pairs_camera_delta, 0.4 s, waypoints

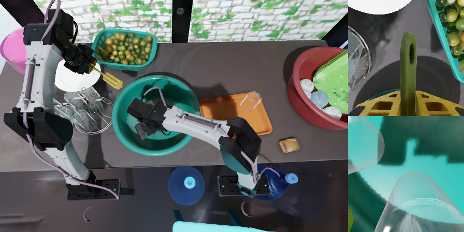R -82 44 778, -14 17 98, 87 -44 20, 93. L -327 -196 723, 6 6 100, 53 -85 2, 9. Camera 823, 0 -39 -92

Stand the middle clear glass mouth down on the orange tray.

R: position x=+9 y=+7 z=+11 rotation rx=-1.6 ry=+1.5 rz=-0.7 grip=+1 | L: position x=+0 y=+0 z=+0 rotation rx=+0.1 ry=-0.1 rz=-0.2 grip=-9
